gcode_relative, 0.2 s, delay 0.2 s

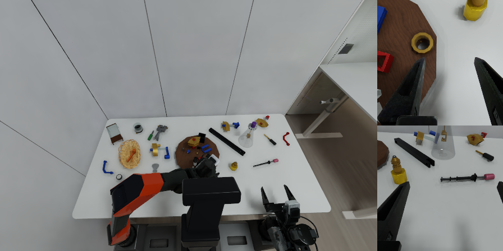R 126 -334 112, 100 2 -2, 2 -100 4, 92. L 234 -90 82, 48 -56 -67, -75 -66 1, 51. Camera -75 21 831, 62 0 -79, -3 -100 -2

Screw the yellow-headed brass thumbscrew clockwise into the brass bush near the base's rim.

T2 G91 G1 X4.0 Y-23.6 Z-7.3 A0.6 B0.5 C-2.3 S50.1
